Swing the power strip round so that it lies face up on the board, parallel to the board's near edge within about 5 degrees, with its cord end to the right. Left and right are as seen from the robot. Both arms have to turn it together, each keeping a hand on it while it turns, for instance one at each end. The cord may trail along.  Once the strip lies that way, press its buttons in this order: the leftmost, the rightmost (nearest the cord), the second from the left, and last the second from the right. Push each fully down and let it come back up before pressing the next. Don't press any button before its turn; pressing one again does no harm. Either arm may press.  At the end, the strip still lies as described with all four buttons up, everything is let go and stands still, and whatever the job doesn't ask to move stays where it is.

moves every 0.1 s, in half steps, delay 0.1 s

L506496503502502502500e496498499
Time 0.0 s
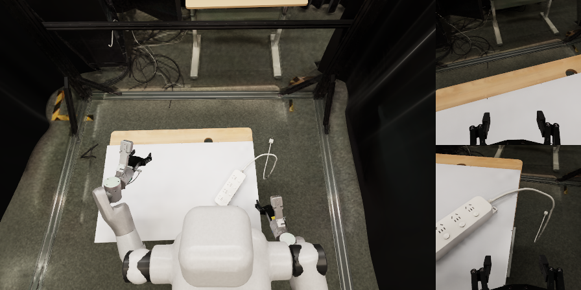C567 R558814309484559579598501519070e580742185 L417786355518558580598500478070e429778235

L521484509505508505500e482494499
L542468515509516509500e462488498
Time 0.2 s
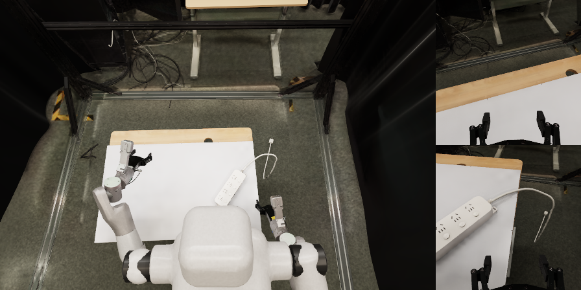C567 R558814309484559579598501519070e580742185 L418785356518557580597501477070e428778235

L564460516510524514500e444480497
L587462512512530514500e430470497
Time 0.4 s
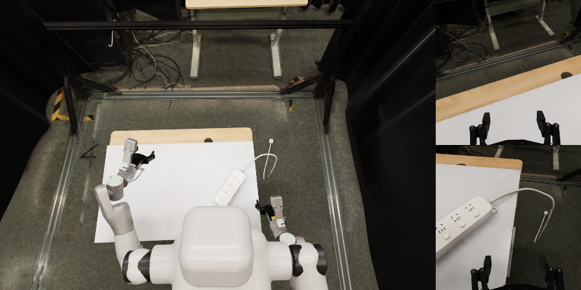C567 R558814309484559579598501519070e580742185 L425780358523554581595507469070e422775235

L605472501510532514500e422462495
L618490483504536513500e415452496
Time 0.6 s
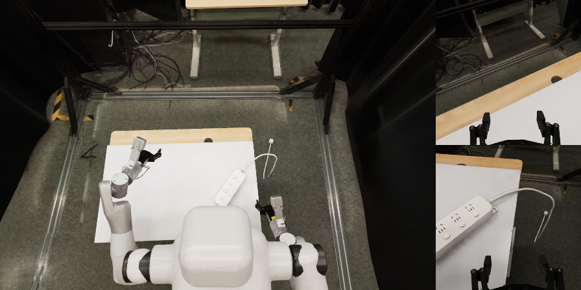C567 R558814309484559579598501519070e580742185 L433777359528552581592511462070e416773234

L626508462498538510500e413442498
L617528442493534507500e417436499
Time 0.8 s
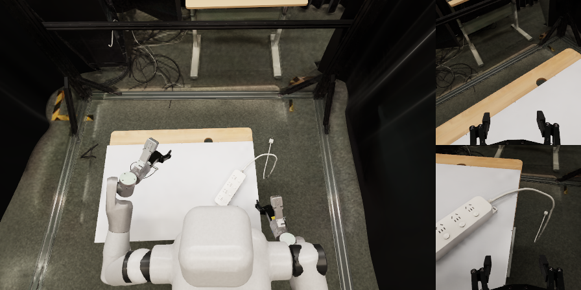C567 R558814309484559579598501519070e580742185 L445776357536552577586514450070e408768234

L604548424485530506500e423430500
L586562409479524505500e429428501
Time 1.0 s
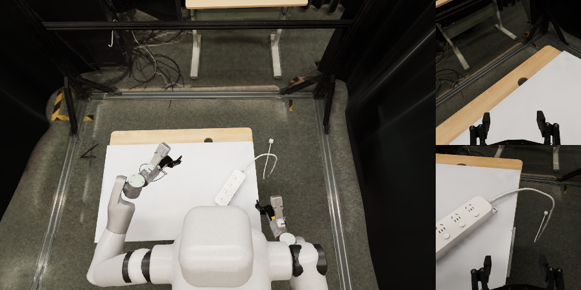C567 R558814309484559579598501519070e580742185 L457779351544555571579513441070e400761234

L564568403477520504500e439428502
L546568404475514504500e451434502
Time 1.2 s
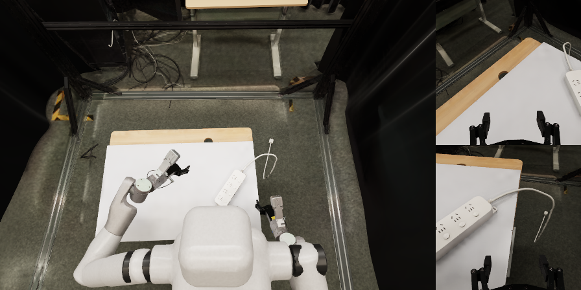C567 R558814309484559579598501519070e580742185 L465785342549560563574509434070e393754234

L526560415475508504500e463444504
L515544432481506503500e473456504
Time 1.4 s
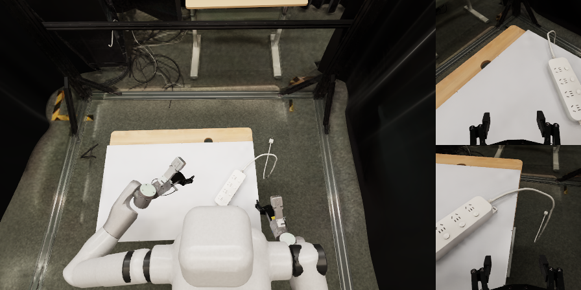C567 R558814309484559579598501519070e580742185 L470792333550566556572504431070e388748234

L505526458489504502500e484472501
L501512482495502503500e494490501
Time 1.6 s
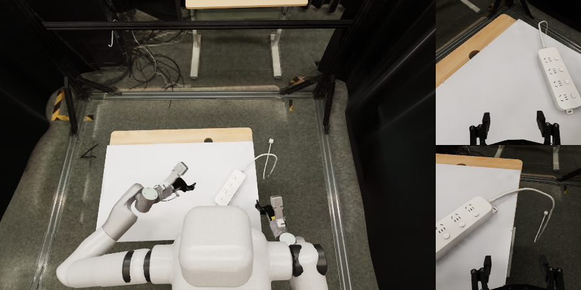C567 R558814309484559579598501519070e580742185 L471795327551569551571500429070e386744234

L501504496
hold
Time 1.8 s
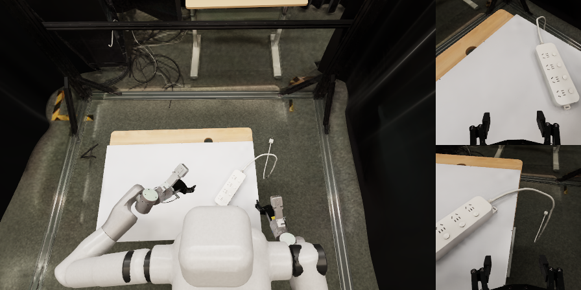C567 R558814309484559579598501519070e580742185 L471797326550571550570500429070e385743234

hold
hold
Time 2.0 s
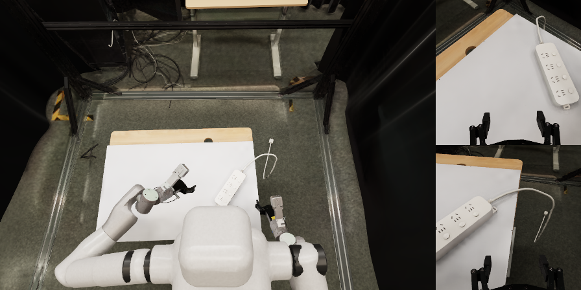C567 R558814309484559579598501519070e581742185 L471797325550571550570500429070e385743235

hold
R497500506498490500500 L505504497498500502500
R492498511496482499500 L509508493495498503500
R491496521496472497500 L516510490493498505500
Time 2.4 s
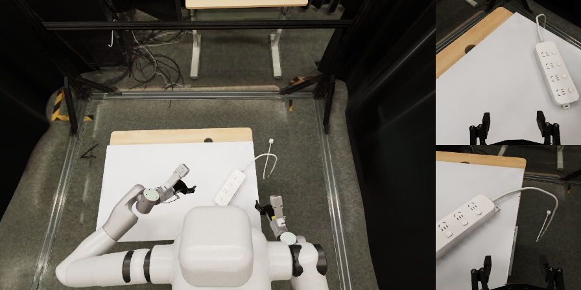C567 R557814309480560577597502524070e583742186 L471797325549572549571500429070e386744235

R486494524496464497500 L522512489493498507500
R489496529497462495500 L524512490493498507500
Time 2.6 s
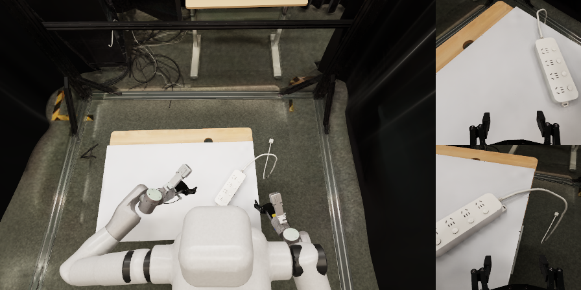C567 R555814311469562572593502538070e590744191 L473799324545576547572500430070e389748236

R491496529497462495500 L524512488493498507500
R491496529497462493500 L524512488491498507500e516522527
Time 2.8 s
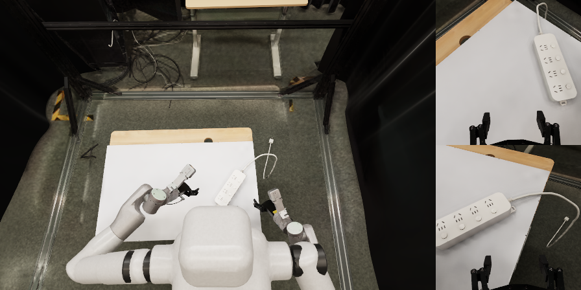C567 R553814313460564566587503550070e597746197 L474801322542578545572501431070e391752238

R491498529497462493500 L526514488491498505500e516518529
R489498531497462493500 L520514491493498507500
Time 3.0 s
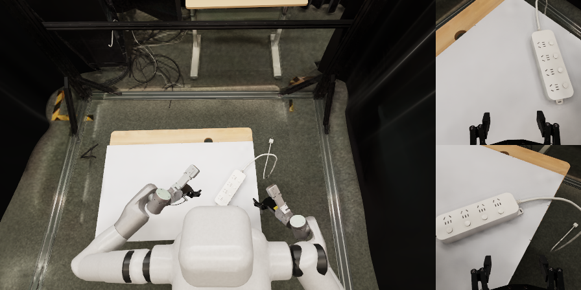C567 R552814315454565561581502559070e602747202 L477802321541580543573500432070e392754240

R491498531497464493500 L520516487491498507500
R489498531499464494500 L524516488491498507500
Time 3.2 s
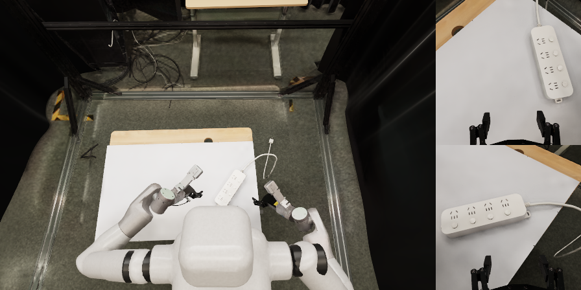C567 R550814317448567553572502569070e607748209 L478804320538583541573500432070e395757242

R491498531499462494500 L524516490491498507500e509504544
R491500531499462494500 L520516491491498509500
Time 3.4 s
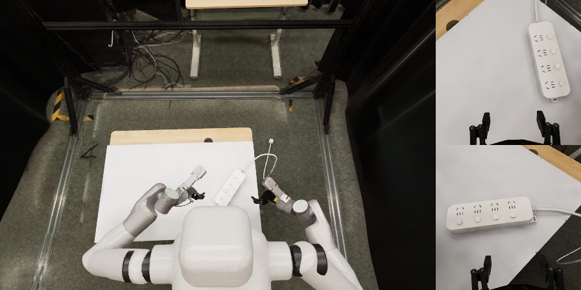C567 R549814319442568544562502578070e612749217 L481806318536585539574499433070e398759244

R493498533499464492500 L515516492492498509500
R493500533499464492500 L520516491493498507500
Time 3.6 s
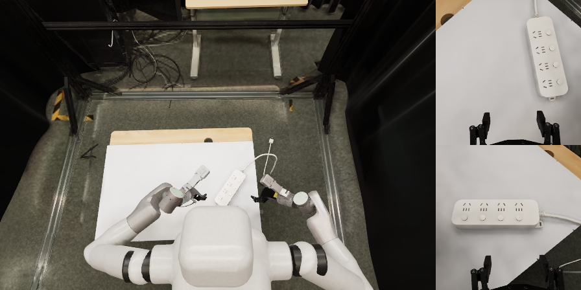C567 R547815321438570535551503586070e615749226 L482807317532587536575500434070e398759249

R492498535501462492500 L520516489491498509500
R492498535503464492500 L520516489491498509500e520506542
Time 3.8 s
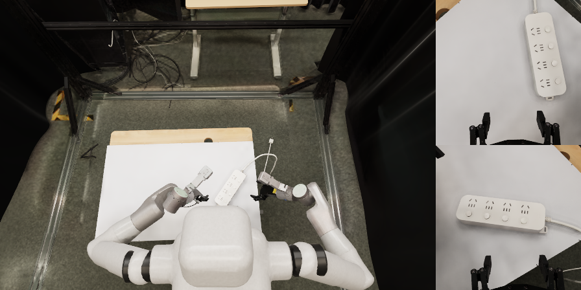C567 R546816323435572522535503594070e617750236 L485809315529590532576499435070e401760254

R490498537503464492500 L519516493493498507500
R490500535501464492500 L520516491491498507500
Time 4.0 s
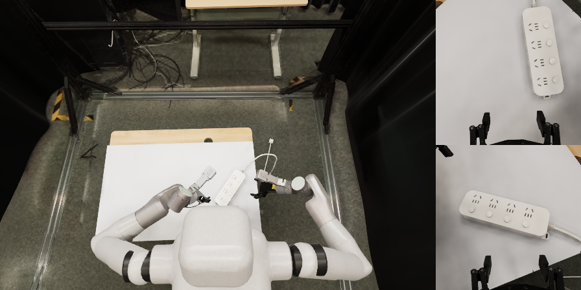C567 R545816324434574516525502597070e618751242 L486811315526591531576500435070e402761256

R488498539501464494500 L522516487491498507500e520500542
R486498536503464494500 L522516489491496507500e514490551
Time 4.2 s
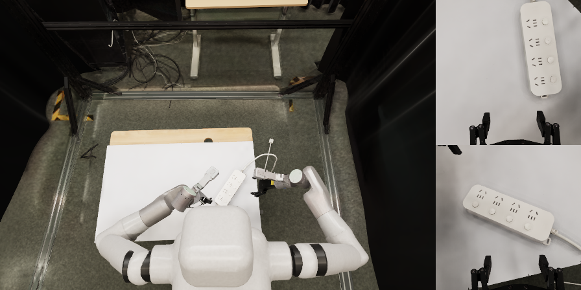C567 R544817327435576506512502599070e616751250 L488812313524593528577499436070e405762259

R484500538505464495500e484492587 L516516490492498509500
R484500534503464494500e484486587 L518516491492498509500
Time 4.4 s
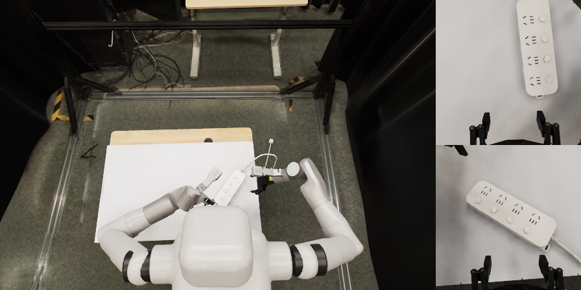C567 R542818329436577498498501600070e614752259 L490814312521595525578500437070e406762264

R488500535503464492500 L520518489491496507500e518484554
R486502536505464493500 L522518489489496506500e508462574
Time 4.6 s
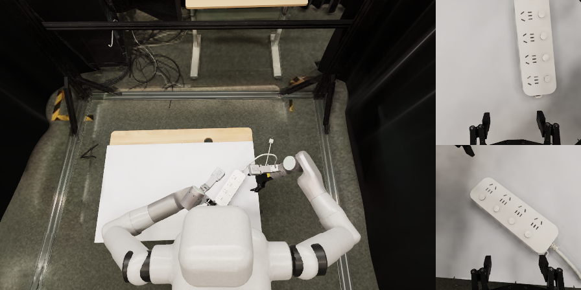C567 R541818331439578489485501599070e612751267 L492816310518596522578499438070e409761268

R482502534503464494500 L515516494491498509500
R482502534503464494500e466474582 L515514496492498509500
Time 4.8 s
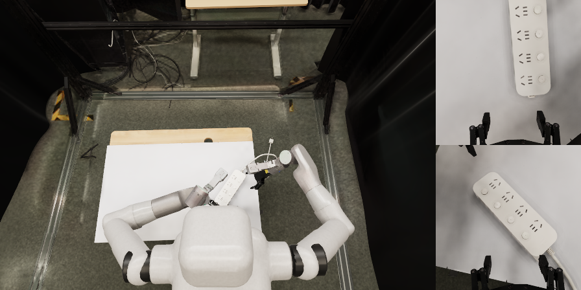C567 R540819334443580482471501596070e609751274 L494817309516597518579498439070e410758274

R482504534505464495500e472456587 L517516493492498509500e522462564
R488504535507464493500 L515516492492498509500e527462561
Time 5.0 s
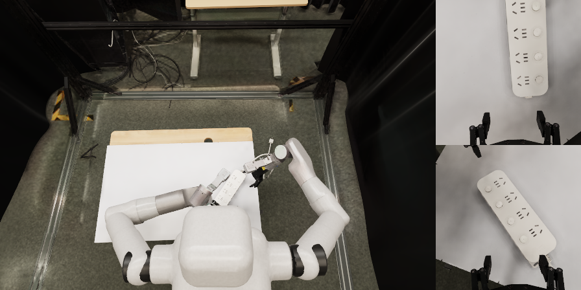C567 R538820335447581475459501591070e605748282 L496819307513598515580499440070e412755280

R490504537507464493500 L515516494492498509500
R485504532505464495500 L517516493491498509500
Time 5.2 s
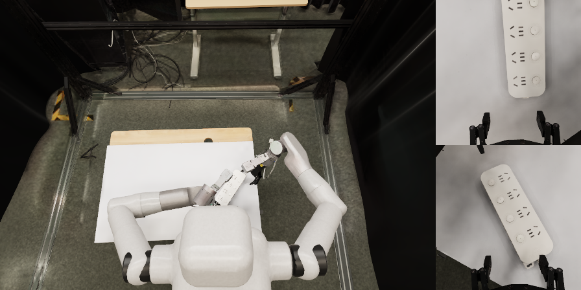C567 R537822338452582470447500585070e601744290 L498821306510599512580499440070e415752286

R487504530505466493500 L518516491491498507500e534476540
R492500523505478495500 L510508500495498505500
